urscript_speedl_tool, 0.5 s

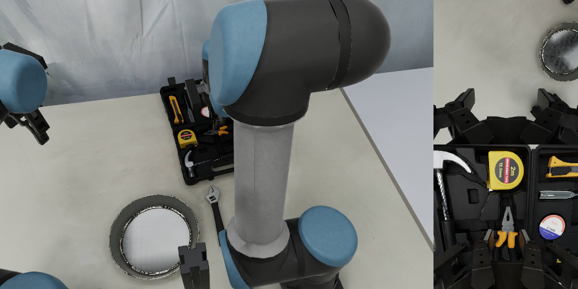R -2 801 705, -2 100 8, -27 -8 96, 37. L -391 547 449, 0 100 -3, 87 -1 -49, 85. Camera 883, 0 80 61, 100 -1 0

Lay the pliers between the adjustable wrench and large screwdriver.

speedl(in_tool([0.001, 0.000, 0.003, -0.01, 0.00, 0.00]), a=5) # right
rq_move(144) # right
speedl(in_tool([0.000, 0.000, 0.000, 0.00, 0.00, 0.00]), a=5) # left
rq_move(0) # left
